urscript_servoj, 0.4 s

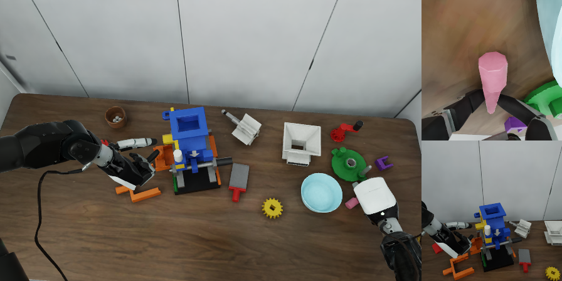R joints -9 -62 24 16 -64 -6 -13, 438 -487 11, 36 -37 -86, 81 57 10, 13, tips 0 139 178, -5 169 174, -16 123 108, -30 128 112, -51 130 118. L joints -103 55 -119 -6 147 10 37, 466 123 193, 77 -62 -12, -14 2 -99, 38, tips 48 133 169, 45 189 164, 39 129 100, 54 131 101, 76 130 103. Camera 102 -56 1005, 44 4 -90, 8 -100 0
servoj([-0.1608, -1.0799, 0.4170, 0.2818, -1.1210, -0.1057, -0.2298]) # right
rq_move(222) # right
set_thumb([0.000, 0.139, 0.178]) # right
set_index([-0.005, 0.169, 0.174]) # right
set_middle([-0.016, 0.123, 0.108]) # right
set_ring([-0.030, 0.128, 0.112]) # right
set_little([-0.051, 0.130, 0.118]) # right
servoj([-1.7922, 0.9577, -2.0728, -0.1088, 2.5572, 0.1686, 0.6503]) # left
rq_move(157) # left
set_thumb([0.048, 0.133, 0.169]) # left
set_index([0.045, 0.189, 0.164]) # left
set_middle([0.039, 0.129, 0.100]) # left
set_ring([0.054, 0.131, 0.101]) # left
set_little([0.076, 0.130, 0.103]) # left

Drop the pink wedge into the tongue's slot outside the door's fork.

servoj([-0.1625, -1.1037, 0.4218, 0.2489, -1.0964, -0.1044, -0.1994]) # right
rq_move(255) # right
set_index([-0.005, 0.168, 0.174]) # right
rq_move(140) # left
